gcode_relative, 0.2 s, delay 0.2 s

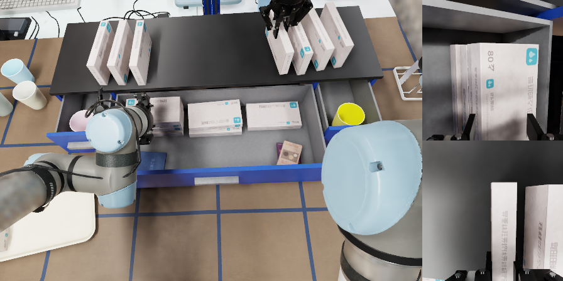R 751 -194 242, 0 0 -100, 15 -99 0, 21. L 579 185 117, 57 0 -82, 82 0 57, 55. Camera 177 -20 808, 41 4 -91, -2 -100 -5

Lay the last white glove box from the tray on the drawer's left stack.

T1 G91 G1 X-41.9 Y0.8 Z25.7 A-3.2 B-0.7 C8.0 S10.1
T2 G91 G1 X-20.5 Y36.8 Z26.1 A0.3 B3.1 C-7.2 S50.0
